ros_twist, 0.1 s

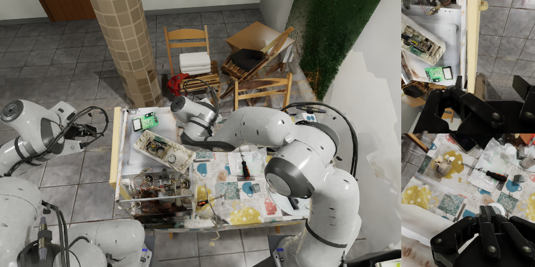R 501 2 362, 19 -36 -91, -87 -49 1, 8. L 387 514 525, 36 -8 -93, -14 98 -14, 89. Camera -137 34 1319, 56 1 -83, 0 -100 -1

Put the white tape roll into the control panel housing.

right_twist: {linear: {x: -0.071, y: 0.111, z: 0.068}, angular: {x: 0.02, y: 0.00, z: -0.10}}
right_gripper: {position: 0.000}
left_twist: {linear: {x: 0.000, y: 0.000, z: 0.000}, angular: {x: 0.00, y: 0.00, z: 0.00}}
left_gripper: {position: 0.089}
